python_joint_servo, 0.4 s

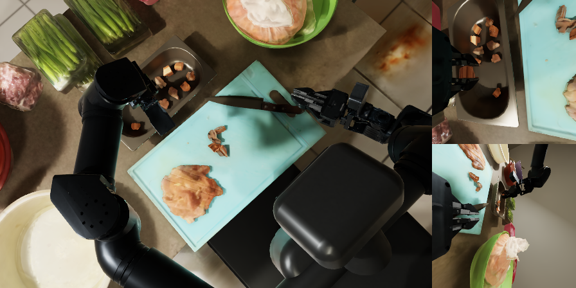R joints 72 -20 -15 -149 -22 3 9, 253 -234 132, 90 32 -28, 32 -95 -6, 8. L joints -84 16 -100 -56 -36 -47 -55, 557 68 72, 22 1 -98, 12 99 3, 29. Camera 206 108 1012, 11 -11 -99, -68 -73 0
right.servo_j([1.259, -0.357, -0.267, -2.595, -0.385, 0.046, 0.151])
right.gripper.move(0.008)
left.servo_j([-1.471, 0.279, -1.753, -0.985, -0.620, -0.828, -0.968])
left.gripper.move(0.029)

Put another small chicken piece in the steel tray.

right.gripper.move(0.009)
left.servo_j([-1.431, 0.219, -1.782, -0.873, -0.685, -0.839, -0.874])
left.gripper.move(0.023)
